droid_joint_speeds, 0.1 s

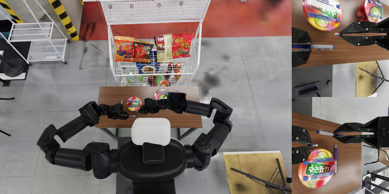R joints -61 -46 84 -118 -46 38 19, 344 54 113, 3 71 -70, 100 -3 1, 5. L joints -37 72 -62 -124 27 27 -44, 313 151 99, -2 -60 -80, -100 3 1, 8. Camera -11 23 1354, 35 -1 -94, -6 -100 -1

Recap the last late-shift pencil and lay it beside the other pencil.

[0.22, -0.36, 0.05, -0.26, 0.14, -0.43, -0.07, 1.00, 0.00, 0.00, 0.00, 0.01, 0.00, -0.01, 0.00, 1.00]
